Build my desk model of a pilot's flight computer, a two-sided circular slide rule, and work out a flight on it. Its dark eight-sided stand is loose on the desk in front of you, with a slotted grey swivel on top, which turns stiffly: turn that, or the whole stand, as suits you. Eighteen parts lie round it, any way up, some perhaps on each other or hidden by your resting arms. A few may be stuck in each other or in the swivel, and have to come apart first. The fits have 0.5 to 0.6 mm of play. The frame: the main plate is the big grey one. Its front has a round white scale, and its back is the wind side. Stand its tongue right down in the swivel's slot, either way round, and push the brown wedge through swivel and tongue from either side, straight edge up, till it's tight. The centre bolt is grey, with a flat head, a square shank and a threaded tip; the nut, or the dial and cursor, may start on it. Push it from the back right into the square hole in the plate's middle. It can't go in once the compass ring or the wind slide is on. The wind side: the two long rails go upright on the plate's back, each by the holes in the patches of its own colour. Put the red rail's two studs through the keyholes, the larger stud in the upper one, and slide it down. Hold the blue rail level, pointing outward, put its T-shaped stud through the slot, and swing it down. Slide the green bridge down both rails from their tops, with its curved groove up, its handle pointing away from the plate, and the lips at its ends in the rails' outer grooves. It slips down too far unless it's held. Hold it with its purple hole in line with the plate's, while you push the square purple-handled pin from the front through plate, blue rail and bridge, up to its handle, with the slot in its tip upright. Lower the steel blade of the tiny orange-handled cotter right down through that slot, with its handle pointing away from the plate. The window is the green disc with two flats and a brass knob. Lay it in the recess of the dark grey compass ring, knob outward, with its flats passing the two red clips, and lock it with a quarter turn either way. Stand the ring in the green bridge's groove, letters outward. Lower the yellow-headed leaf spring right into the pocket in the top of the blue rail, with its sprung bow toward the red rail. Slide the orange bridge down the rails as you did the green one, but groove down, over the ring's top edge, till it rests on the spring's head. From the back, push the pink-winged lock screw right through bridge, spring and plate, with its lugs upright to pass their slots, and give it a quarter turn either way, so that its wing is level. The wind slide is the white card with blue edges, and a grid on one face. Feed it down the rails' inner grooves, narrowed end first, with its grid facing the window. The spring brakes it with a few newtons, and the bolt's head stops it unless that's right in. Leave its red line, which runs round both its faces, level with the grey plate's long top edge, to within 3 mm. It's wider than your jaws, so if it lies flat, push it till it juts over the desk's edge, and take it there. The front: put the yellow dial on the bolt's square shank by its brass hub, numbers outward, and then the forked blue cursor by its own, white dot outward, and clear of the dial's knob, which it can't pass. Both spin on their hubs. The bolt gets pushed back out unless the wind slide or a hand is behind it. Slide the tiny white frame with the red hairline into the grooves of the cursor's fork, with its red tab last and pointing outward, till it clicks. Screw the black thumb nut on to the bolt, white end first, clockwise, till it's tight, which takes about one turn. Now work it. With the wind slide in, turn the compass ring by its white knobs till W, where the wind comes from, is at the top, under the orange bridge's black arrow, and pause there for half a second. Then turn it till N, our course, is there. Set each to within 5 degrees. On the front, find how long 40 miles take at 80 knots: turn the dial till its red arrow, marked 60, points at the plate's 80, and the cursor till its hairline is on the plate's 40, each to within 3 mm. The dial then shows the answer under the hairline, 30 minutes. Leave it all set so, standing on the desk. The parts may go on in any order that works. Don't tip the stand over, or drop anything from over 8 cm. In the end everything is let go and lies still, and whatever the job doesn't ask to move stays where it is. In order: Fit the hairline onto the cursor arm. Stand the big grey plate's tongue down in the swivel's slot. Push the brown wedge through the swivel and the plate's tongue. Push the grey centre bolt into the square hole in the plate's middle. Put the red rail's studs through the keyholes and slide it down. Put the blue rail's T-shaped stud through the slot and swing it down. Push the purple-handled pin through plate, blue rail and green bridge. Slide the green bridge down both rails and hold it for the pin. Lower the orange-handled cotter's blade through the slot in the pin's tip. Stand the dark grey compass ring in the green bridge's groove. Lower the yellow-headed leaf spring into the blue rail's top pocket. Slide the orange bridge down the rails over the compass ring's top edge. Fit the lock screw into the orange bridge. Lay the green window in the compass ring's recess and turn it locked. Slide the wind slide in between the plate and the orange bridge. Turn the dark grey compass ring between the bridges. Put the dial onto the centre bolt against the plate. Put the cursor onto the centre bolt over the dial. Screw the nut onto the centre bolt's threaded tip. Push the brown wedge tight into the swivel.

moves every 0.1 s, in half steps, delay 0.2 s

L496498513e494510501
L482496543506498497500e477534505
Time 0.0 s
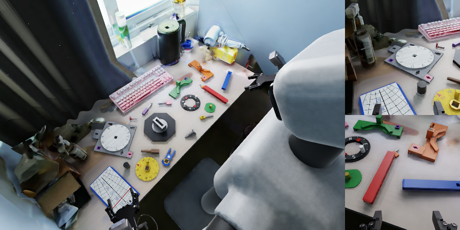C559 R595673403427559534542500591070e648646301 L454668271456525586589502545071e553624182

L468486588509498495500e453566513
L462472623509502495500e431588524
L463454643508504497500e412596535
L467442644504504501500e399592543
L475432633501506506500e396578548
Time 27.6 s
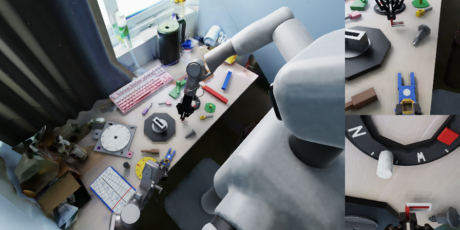C559 R512695361480587454591500459004e588588390 L492693307543542580588500453014e477621186

hold
L500502498500500500525
L500500498500500500525
L500500498500500500515
hold
hold
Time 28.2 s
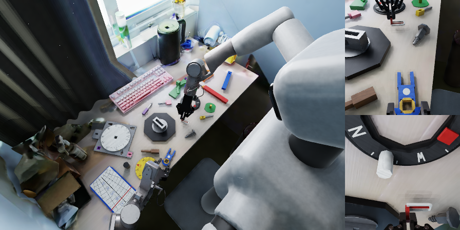C559 R512695361480587454591500459004e588588390 L492694307543543580588500453037e477621186

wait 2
L501502506
L503504510
L509510519
L513514522
L511508519
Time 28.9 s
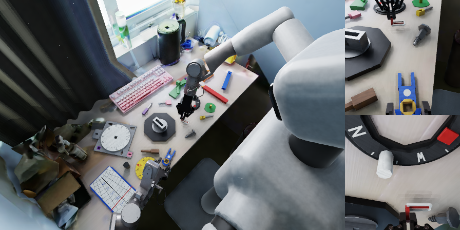C559 R512695361480587454591500459004e588588390 L492694308542543580588501453038e477622187

L508506515
L508508513
L510508513
L505506509
L505504509
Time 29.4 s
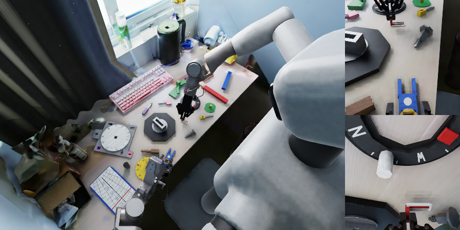C559 R512695361480587454591500459004e588588390 L494696312542543580588501453038e479628188

L505506509
L507506509
L505506507
L505504507
L503502504500500500462
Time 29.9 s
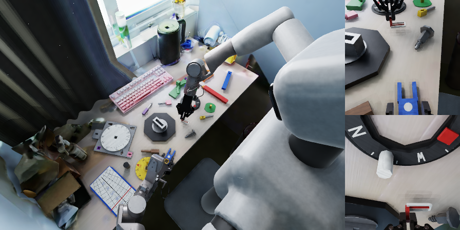C559 R512695361480587454591500459004e588588390 L495698314542542580588501453038e480630190

L502502502500500500462
L502502502498500500474
L502502502500500500474
L502502500500500500474
hold
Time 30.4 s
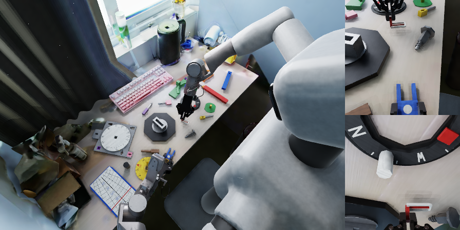C559 R512695361480587454591500459004e588588390 L496698315542543580588501453027e480631190

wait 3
L502494500
L502486500
L500480500
L498478502
L498486502
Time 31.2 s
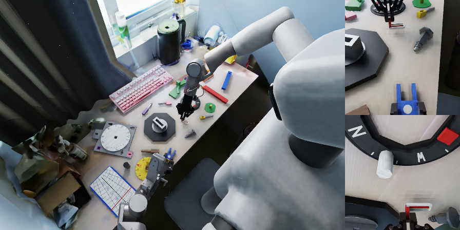C559 R512695361480587454591500459004e588588390 L496697315542543580588500453027e480630190

L498492500
hold
L498498502
L498498502
L498496502
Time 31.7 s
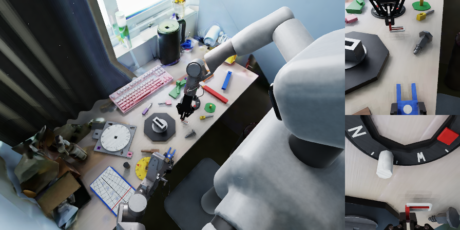C559 R512695361480587454591500459004e588588390 L496695315542543580588500453027e479629189

L498496502
L498498502
L498498502
L498496502
L498496502
L498498502
L498498502
L492488511500496498490e496500503
L475466538501490494490e490504512
L460432569501484490490e477506524
L454406588500480488490e468506533
L465386590500482484490e463504540
L483382579497488482490e460500542
L503386562496496484490e460494542
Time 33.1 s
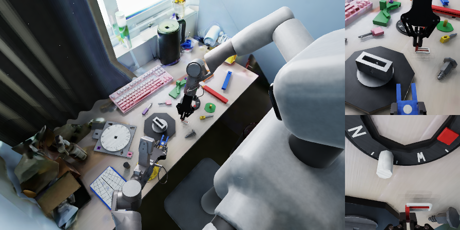C559 R512695361480587454591500459004e588588390 L488682328535542584593490466027e474629194

L518400542492502487490e465492538
L522422527493504491490e472492530
L516448516e483494519
L509476507e493498507
L504492501
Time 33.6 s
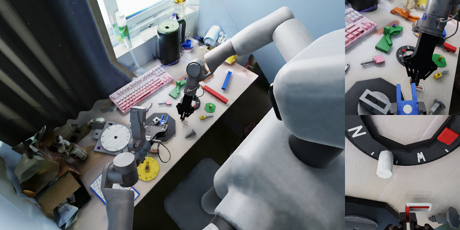C559 R512695361480587454591500459004e588588390 L490660339538543582592475470027e466628203

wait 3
R496498501e498500500
R484492498498506502496e498498500
R465482495497512507496e498494498
R450472493496518511496e498490498
R436462491494524515496e496488499
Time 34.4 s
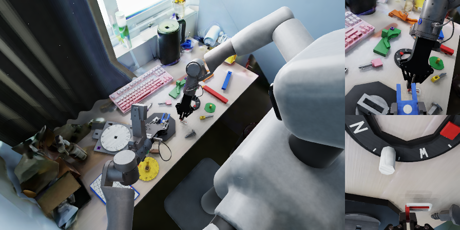C559 R510693360477586454590500456004e588588390 L491658339539543582592475470027e466628203

R428456492492528515496e496486499
R422448495492532515496e493484497
R419442500492536515496e493482497
R420438506492538515496e493480497
R423436513492542513496e493478495
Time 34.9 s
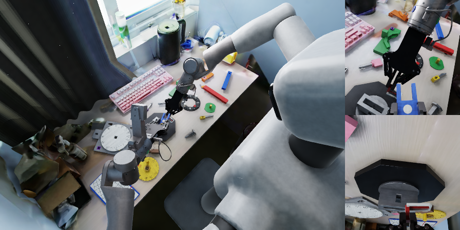C559 R491682359454578458574507433004e587585389 L491658339539543582592475470027e466628203

R430438518492544511496e493476495
R440440521491544507496e493476495
R453446523492544503496e495476495
R465452525494544499497e495474493
R479462523493542495496e495474493
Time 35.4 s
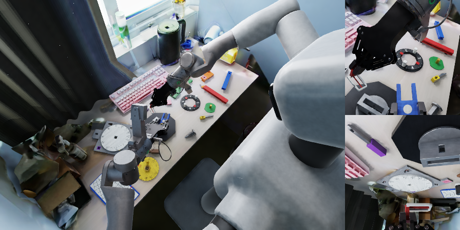C559 R473667364433570476540506408004e586579388 L491658339539543582592475470027e466628203

R493468521495540491496e495474493
R509476517496538486496e497472492
R520480511498534484496e497472490
R529486506499530480497e497474490
R538490498499528478496e497476490
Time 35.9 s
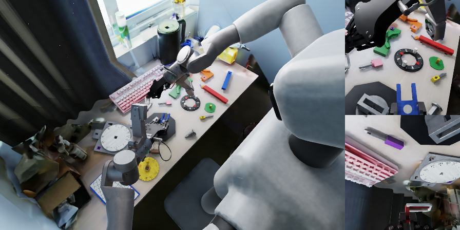C559 R472660371435576499501499400004e585573386 L491658339538543582592475470027e466628203

R543492492499522478496e499476490
R549494489499518478496e499476490
R551492488501516478496e499478492
R552492484503512477496e499480492
R548492483501508480496e499482492
